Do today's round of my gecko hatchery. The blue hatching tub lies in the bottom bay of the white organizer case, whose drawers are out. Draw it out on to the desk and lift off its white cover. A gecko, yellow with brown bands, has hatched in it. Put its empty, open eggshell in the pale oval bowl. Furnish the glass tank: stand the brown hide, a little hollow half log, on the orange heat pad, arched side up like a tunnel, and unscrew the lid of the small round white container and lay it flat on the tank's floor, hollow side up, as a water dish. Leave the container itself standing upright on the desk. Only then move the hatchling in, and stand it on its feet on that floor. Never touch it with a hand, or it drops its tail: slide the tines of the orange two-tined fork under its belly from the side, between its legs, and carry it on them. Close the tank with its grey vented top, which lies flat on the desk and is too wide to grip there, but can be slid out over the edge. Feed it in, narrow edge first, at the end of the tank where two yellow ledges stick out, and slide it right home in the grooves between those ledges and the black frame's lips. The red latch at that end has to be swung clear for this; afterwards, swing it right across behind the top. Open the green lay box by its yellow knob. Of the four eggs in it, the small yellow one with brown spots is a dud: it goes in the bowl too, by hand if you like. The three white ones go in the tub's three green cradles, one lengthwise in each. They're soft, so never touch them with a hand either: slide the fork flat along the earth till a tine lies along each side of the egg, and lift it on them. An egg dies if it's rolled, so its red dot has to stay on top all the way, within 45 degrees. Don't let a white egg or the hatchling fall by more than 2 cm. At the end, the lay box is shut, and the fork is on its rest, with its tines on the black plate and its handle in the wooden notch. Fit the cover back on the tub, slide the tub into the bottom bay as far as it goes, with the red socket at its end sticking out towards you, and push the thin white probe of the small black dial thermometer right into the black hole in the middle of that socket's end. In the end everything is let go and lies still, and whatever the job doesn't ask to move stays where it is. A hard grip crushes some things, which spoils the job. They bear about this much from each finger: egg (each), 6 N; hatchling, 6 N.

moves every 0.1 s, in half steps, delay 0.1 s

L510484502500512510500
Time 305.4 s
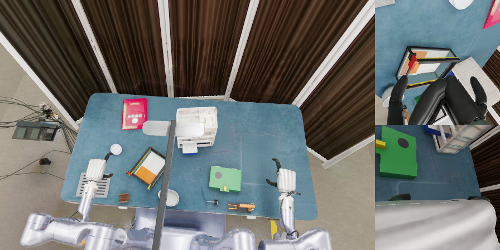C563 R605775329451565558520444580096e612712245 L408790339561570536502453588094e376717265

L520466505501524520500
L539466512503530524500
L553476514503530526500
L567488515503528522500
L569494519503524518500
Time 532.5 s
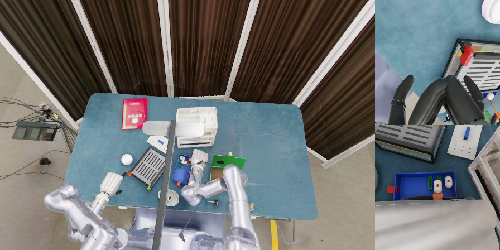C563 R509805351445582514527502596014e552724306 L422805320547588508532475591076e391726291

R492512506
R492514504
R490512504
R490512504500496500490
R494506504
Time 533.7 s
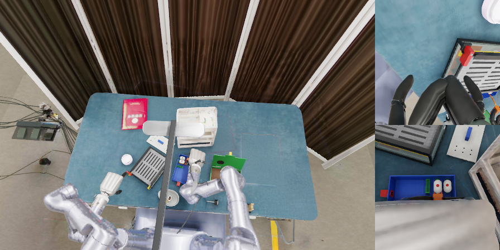C563 R506809353445582513526502597014e550727306 L422805320547588508532475591076e391726291

R496512498
R500512498
R500512500
R508508498
R516502495
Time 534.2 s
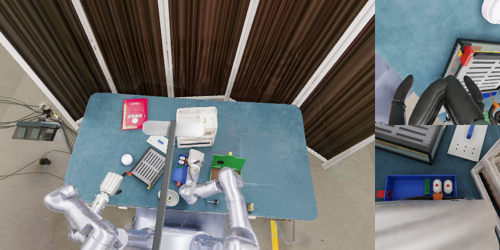C563 R506812353445582513525502597014e549728305 L422805320547588508532475591076e391726291

R520500495
R522498497
R522498497
R522498497
R522498497
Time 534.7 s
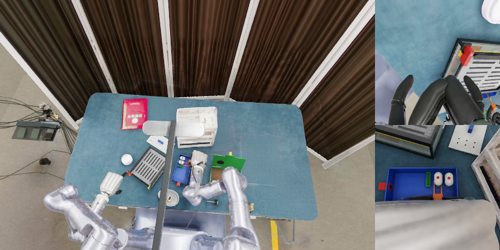C563 R511812351445582513525502597014e553727305 L422805320547588508532475591076e391726291

R522500497
R512478499
R502458502
R494438504502496500490
R492430500502492500490
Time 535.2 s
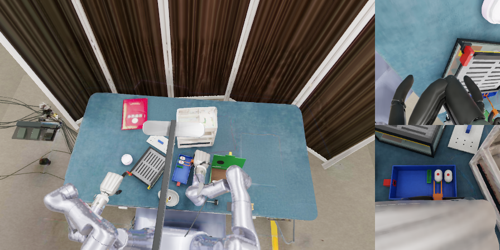C563 R512805350445583512524502597014e559721305 L422805320547588508532475591076e391726291

R511424487502478500490
R531424475502468500490
R559450477500476498490
R567474481500482500490
R571486479500486500490
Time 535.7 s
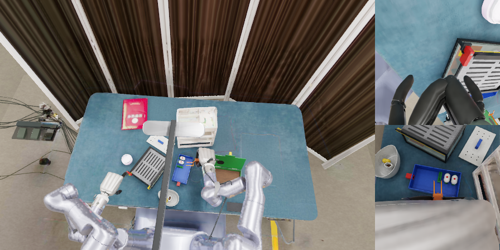C563 R521790345444583500502501600014e573706303 L422805320547588508532475591076e391726291

R543492488500492500490
R543500488
R557504483500496502490
R577508480
R547504488
